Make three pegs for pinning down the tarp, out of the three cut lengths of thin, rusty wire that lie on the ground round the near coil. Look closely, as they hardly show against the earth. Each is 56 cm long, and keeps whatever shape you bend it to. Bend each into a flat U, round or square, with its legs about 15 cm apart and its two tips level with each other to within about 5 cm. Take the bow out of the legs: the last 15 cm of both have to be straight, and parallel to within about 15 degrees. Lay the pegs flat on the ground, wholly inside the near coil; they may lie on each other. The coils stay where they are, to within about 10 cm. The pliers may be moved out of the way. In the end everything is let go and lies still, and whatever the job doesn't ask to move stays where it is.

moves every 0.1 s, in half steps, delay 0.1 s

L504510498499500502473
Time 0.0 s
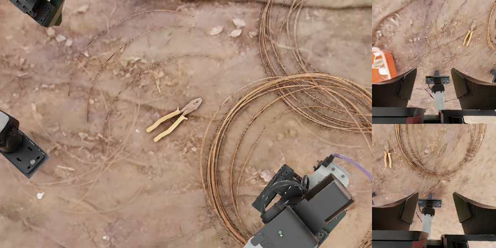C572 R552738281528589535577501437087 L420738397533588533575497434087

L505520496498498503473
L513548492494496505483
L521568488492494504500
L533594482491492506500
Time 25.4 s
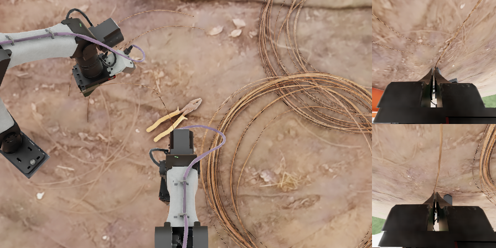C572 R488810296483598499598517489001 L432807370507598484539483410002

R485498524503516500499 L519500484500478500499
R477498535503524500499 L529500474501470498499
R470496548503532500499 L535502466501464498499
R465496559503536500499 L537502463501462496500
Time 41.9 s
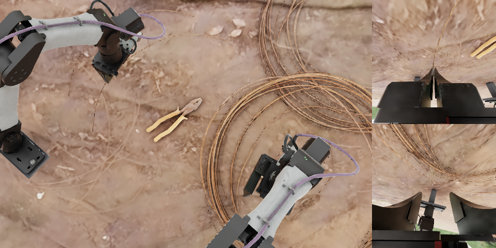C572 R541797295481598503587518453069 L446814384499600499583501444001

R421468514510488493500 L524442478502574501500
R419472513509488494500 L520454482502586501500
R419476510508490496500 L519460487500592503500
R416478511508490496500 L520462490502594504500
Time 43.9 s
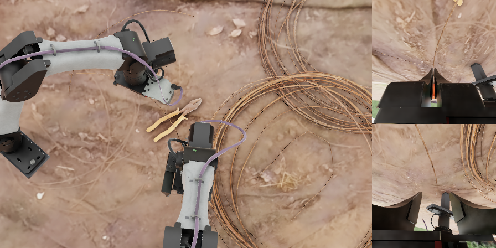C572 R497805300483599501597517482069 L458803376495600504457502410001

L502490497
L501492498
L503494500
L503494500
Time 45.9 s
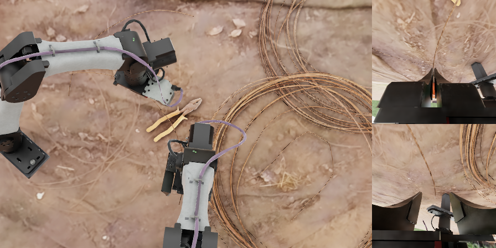C572 R497805300483599503597517481069 L459801376496600504456502410001

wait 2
R498508496500500500460
R495516494500502500460
R493524490500504500476
R491530486
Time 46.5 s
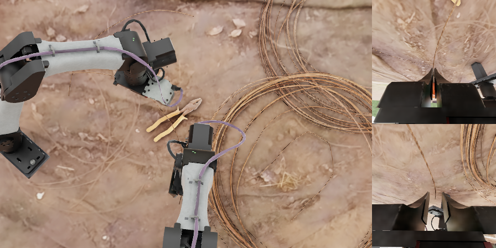C572 R496806300483599503597517481030 L459801376496600504456502410001

R494522491
R497512498
R500504503
hold
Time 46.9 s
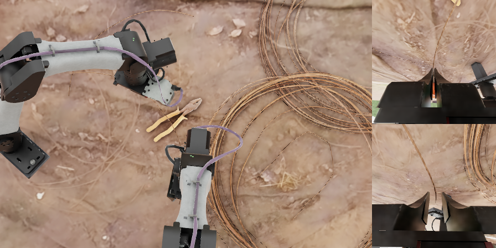C572 R495809298483599503596517480030 L459801376496600504456502410001

hold
hold
R500502497
hold
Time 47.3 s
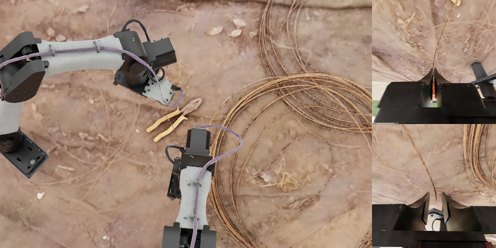C572 R495809298483599503596517479030 L459801376496600504456502410001

R501500498498500499470
R501500498498500499470
R501500498498500499486
hold
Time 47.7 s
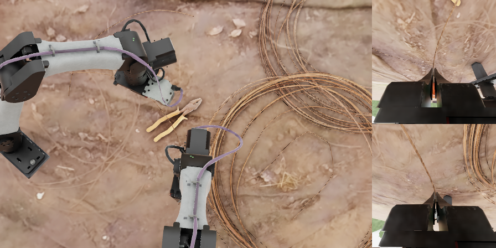C572 R495809298483599503596517479000 L459801376496600504456502410001

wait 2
R500500500 L501500498500496500500
R498500499498498499500 L503500500500492500500
R494500498498496499500 L507500500500482500500
R490500497500492500500 L510500500500474500500
R486500499500490500500 L517502500501464498500
R481500499499488502500 L524508498501458498500
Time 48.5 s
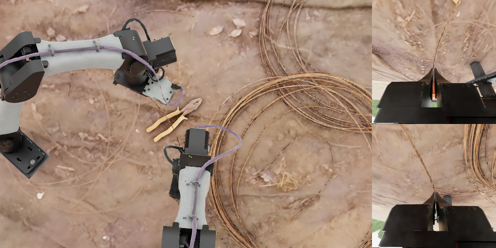C572 R495809299484599503597516480000 L458799376494600505460502408001

R478500499499486502500 L531516498500454497499
R476500500498482503500 L534520497501452496499
R473500500499480504500 L537524497501452496499
R472498502498478506500 L537524497501452496499
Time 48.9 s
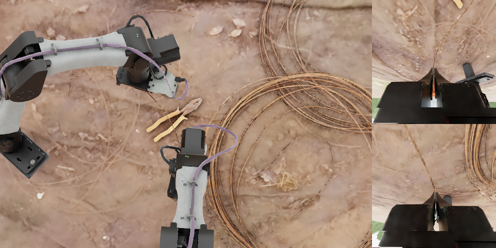C572 R494809298486599503597514481001 L459798375492600504475502403001

R472498504500478507500 L536526499499458494499
R474498506500478507500 L531526498499464494499
R478498506500480507500 L528526498500472493499
R480498508500482507500 L530526500500478493499
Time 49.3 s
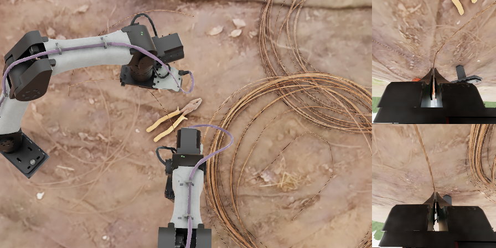C572 R492809298486599502598514483001 L460798375491599504487503401001

R483500507501482506500 L529528501500482493499
R483500507501482506500 L529528501499484494499
R483500507500482507500 L530528502499486494499
R486500509501484506500 L530528502500486493499
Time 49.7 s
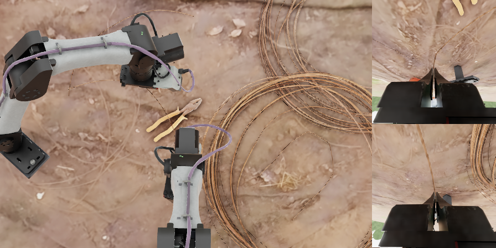C572 R491809298486599501598514485001 L460798375490599504490503401002

R489500509503488507500 L526524502499490492499
R490500507504492508500 L522516501499492492499
R491496509505496506500 L522512501499496492499
R490496510505498506500 L520510500500498493499
